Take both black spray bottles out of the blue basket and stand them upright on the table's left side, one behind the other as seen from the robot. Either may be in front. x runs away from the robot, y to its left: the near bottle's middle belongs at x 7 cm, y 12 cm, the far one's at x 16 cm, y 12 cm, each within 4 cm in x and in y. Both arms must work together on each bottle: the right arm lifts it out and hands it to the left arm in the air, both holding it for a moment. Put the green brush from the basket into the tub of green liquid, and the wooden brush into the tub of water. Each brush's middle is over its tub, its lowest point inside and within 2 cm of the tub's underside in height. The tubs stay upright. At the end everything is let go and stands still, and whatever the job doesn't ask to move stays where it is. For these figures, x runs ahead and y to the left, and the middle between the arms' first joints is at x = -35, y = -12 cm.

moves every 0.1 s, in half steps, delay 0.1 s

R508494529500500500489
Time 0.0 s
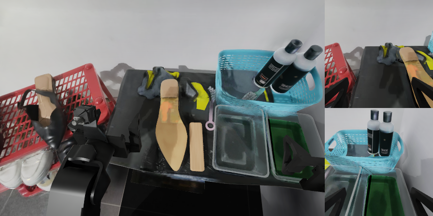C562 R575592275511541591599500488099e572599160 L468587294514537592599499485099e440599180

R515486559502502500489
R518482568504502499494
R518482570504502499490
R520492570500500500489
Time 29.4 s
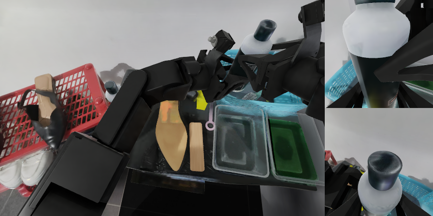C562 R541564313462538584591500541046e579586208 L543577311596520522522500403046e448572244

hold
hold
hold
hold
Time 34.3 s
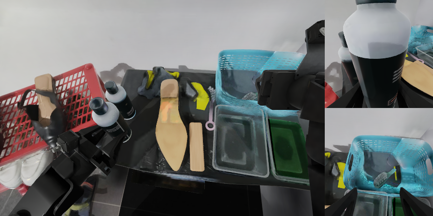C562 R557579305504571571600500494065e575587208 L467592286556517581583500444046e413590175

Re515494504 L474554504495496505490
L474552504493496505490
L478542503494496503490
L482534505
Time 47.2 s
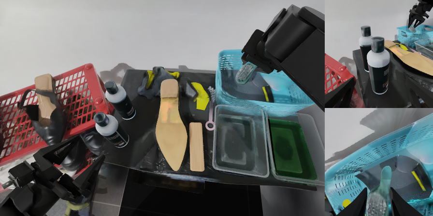C562 R554582340494591542584527453034e579536248 L453590274554518582583501445081e403581161

R472458514513488504490e504504497
R484496498505496503490
R487508494
R487510494
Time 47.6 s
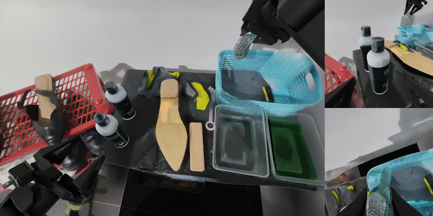C562 R552578341493589545585529456034e580533249 L453590274554518582583501445081e403581161

R489510494
R489512494
R493510493
R495508495
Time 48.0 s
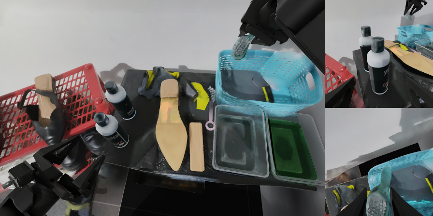C562 R551579340492589545585530457034e580534249 L453590274554518582583501445081e403581161

R498502498
hold
hold
R494502499500498502490e500506498
R475510494503490504490e499524492
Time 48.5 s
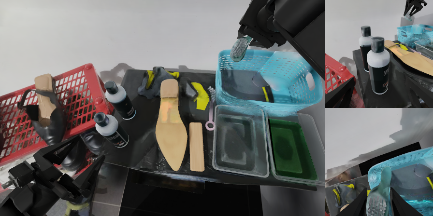C562 R550579340490588546585531458034e580538247 L453590274554518582583501445081e403581161

R455520482507480505490e501552482
R437528469511472508490e501580467
R429526460516468510490e500600456
R436514451522470511490e498612442
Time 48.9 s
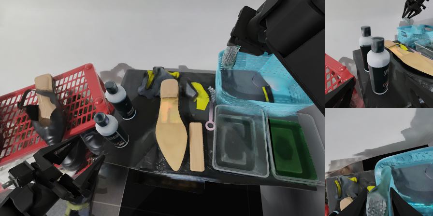C562 R540584335479584551591536478034e580552240 L453590274554518582583501445081e403581161

R451500442528472510490e493618426
R474492433531476508490e491622410
R509488426531486504490e487620397
R546486416530496496490e483612385
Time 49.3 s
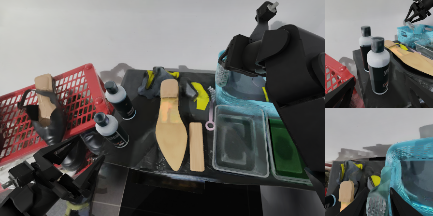C562 R539585323471574561593538498034e579572225 L453590274554518582583501445081e403581161

R577486406529504488490e480602376
R600490395524512482490e479588370
R613496389517518477490e477572372
R615496386512520472490e476556378
